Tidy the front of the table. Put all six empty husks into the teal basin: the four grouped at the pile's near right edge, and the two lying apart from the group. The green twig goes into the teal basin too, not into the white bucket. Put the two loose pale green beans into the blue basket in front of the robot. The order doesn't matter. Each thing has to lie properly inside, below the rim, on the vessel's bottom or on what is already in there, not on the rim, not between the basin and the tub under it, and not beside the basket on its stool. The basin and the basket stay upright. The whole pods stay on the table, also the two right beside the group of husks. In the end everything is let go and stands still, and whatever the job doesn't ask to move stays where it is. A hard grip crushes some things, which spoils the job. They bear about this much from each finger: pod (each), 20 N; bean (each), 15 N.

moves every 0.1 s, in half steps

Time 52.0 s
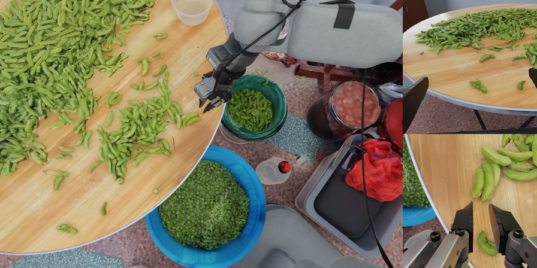C577 R503682306470592474441504581020e614594305 L422654195450529582585498552100e531663085

R468510473501500499500
R479508481
R490504491
R496502496
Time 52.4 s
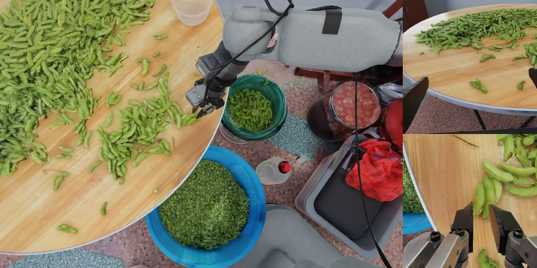C577 R499684302470592474441504581020e609595306 L422654195450529582585498552100e531663085

hold
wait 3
R493516496
R485532492
R490536491
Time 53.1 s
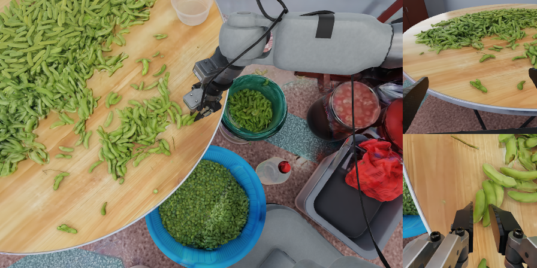C577 R497687301470592474441503580020e607596306 L422654195450529582585498552100e531663085

R493532496
R497526500
R500520500
R506512497e497488500
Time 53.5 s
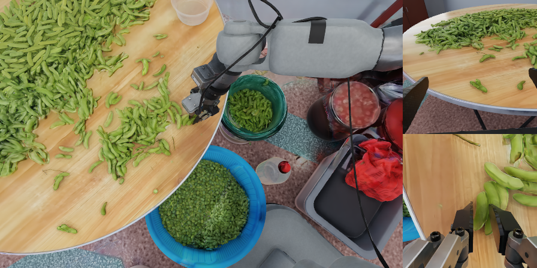C577 R496692300470592474441504581020e606597306 L422654195450529582585498552100e531663085

R508508494e500484500
R511504494
R510502492
R507504498
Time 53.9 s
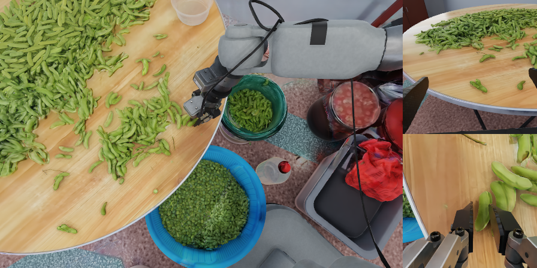C577 R497692299470592474441503580020e606596306 L422654195450529582585498552100e531663085

R502504504
R500508506
R500512506e489488501
R502510504500500497495e490488499
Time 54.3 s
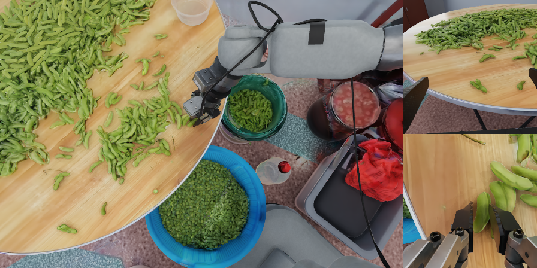C577 R496693299470592474441504581020e606595306 L422654195450529582585498552100e531663085

R503506506501500499495
R503502506501500499492
R503502506501500499492
R503500506501500499493
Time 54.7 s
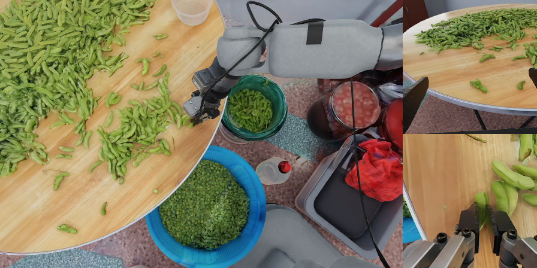C577 R496694299471592474441504580012e605595306 L422654195450529582585498552100e531663085

R503500506501500501495
R502500504
hold
R501488501500500500506
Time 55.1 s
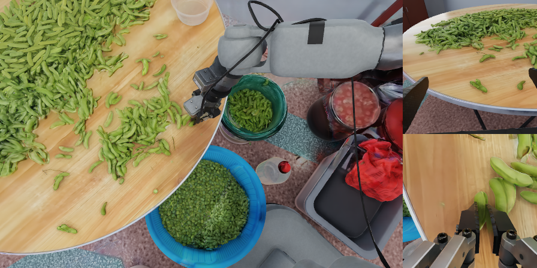C577 R497694300471592474441504581012e606594306 L422654195450529582585498552100e531663085

R504476504
R509450508
R513430509
R506450508
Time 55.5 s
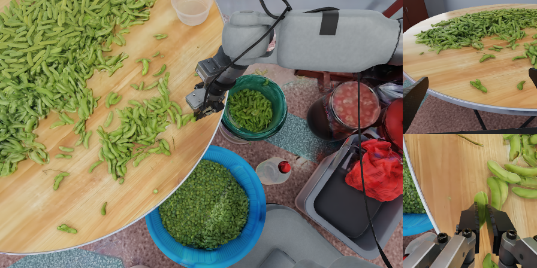C577 R499684301471592474441504581012e608591306 L422654195450529582585498552100e531663085

R500480503
hold
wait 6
R519496512
R539492525
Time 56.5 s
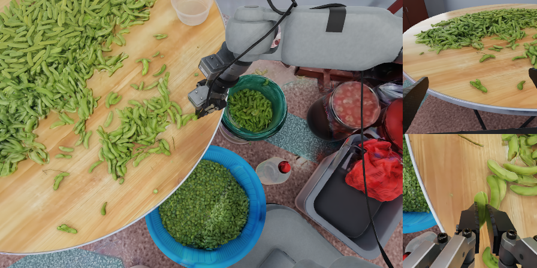C577 R501683302471592474441504580012e611591305 L422654195450529582585498552100e531663085

R565492545499500501500
R579492553497498503500
R595502567
R603510574
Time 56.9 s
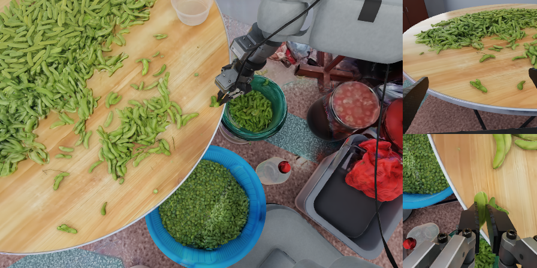C577 R519682313470591472439504579012e624592302 L422654195450529582585498552100e531663085

R604526575501502499500
R603538574504502498500e554530482
R600556569506502497500e544534484
R594566563504504496500
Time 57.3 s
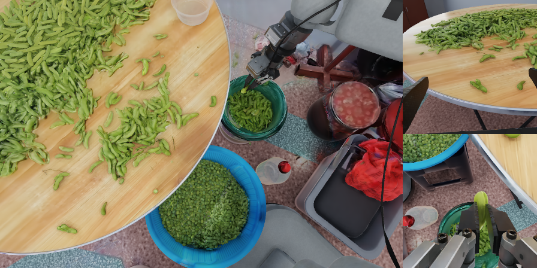C577 R539691327471593475439503579012e634596299 L422654195450529582585498552100e531663085

R584580557507504493500
R582592555510506492500
R576604547511506491500
R572610546511506491500
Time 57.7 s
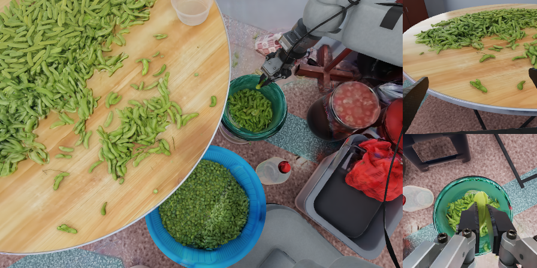C577 R554709337475595483441499581012e636600298 L422654195450529582585498552100e531663085

R561614537514504491500e497536500
R558620534515504489500e493540502
R547622526512504492500
R544624526515504492500
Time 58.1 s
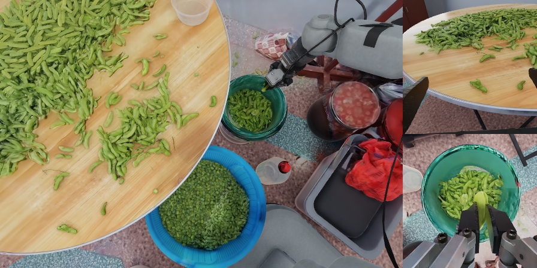C577 R564733345480598494443494582012e634607299 L422654195450529582585498552100e531663085

R539628522517504491500
R539630516515504489500
R535632515515504489500e463566505
R535632515517504491500e463576499
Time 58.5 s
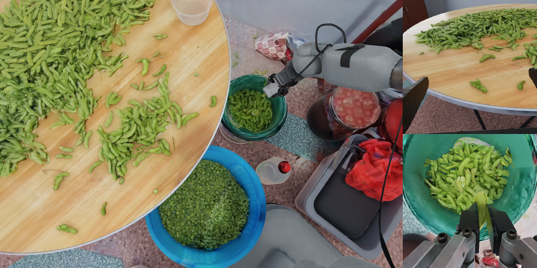C577 R570755349486599505444488582012e627616300 L422654195450529582585498552100e531663085

R527632511517504494500
R525634512518504492500
R523634510518504492500
R523636507518504492500
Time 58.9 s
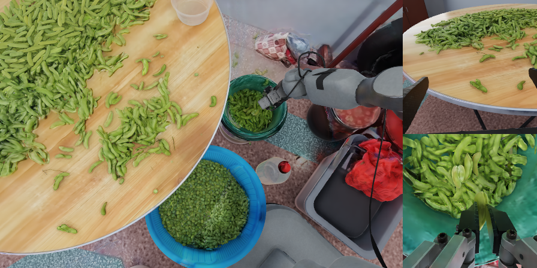C577 R573782351490598518445479581012e617632299 L422654195450529582585498552100e531663085

R523618507517504494500e450604460
R519602506515504495500e455600451
R513576512513504498500
R510562507510502498500
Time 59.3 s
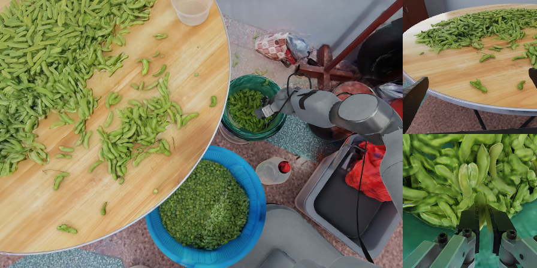C577 R576804352493596528445473579012e606652290 L422654195450529582585498552100e531663085

R511542512508504497500
R509530508506504497500
R503512508
R503504506
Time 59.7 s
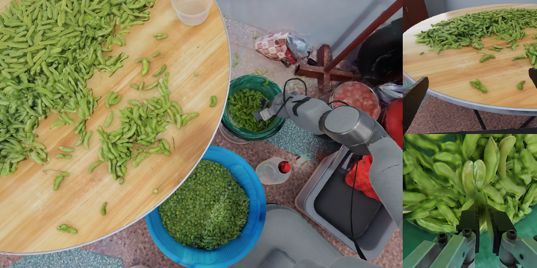C577 R577809352496595531445472579012e601659286 L422654195450529582585498552100e531663085

R499500504
hold
R494500497
hold
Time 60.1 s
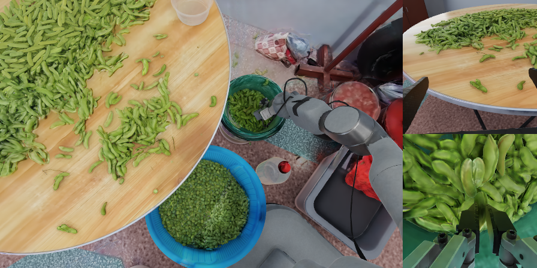C577 R577809353496595531446471579012e601659286 L422654195450529582585498552100e531663085

hold
hold
hold
hold
R501500501500500500514
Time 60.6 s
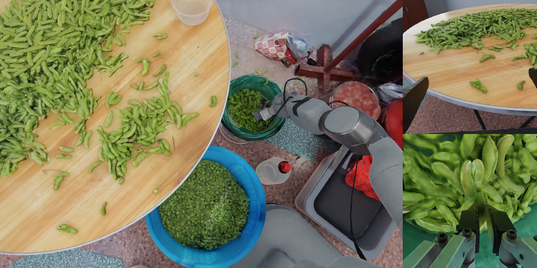C577 R577809353495595532446471579012e601659286 L422654195450529582585498552100e531663085

R500500500500500500511
R500500500500500500508
hold
hold
